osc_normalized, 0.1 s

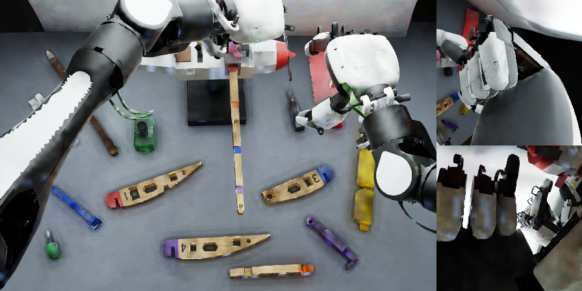R 589 -94 107, 33 75 -57, -92 14 -36, 87, tips 35 129 70, 36 16 81, 25 72 4, 40 72 -9, 54 69 -26. L 646 29 149, 0 -4 -100, 34 -94 3, 21, tips 31 -91 68, 31 -47 68, 17 -69 6, 31 -69 -8, 46 -70 -20. Camera 169 52 745, 44 0 -90, 0 -100 0

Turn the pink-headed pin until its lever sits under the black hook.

[0.000, 0.000, 0.000, 0.000, 0.000, 0.000, -0.86, 0.000, 0.000, 0.000, 0.000, 0.000, 0.000, 0.000, 0.000, 0.000, 0.000, 0.000, 0.000, 0.000, 0.000, 0.000, -0.003, -0.002, 0.001, 0.000, 0.000, 0.000, 0.44, 0.000, 0.000, 0.000, 0.000, 0.000, 0.000, 0.000, 0.000, 0.000, 0.000, 0.000, 0.000, 0.000, 0.000, 0.000]
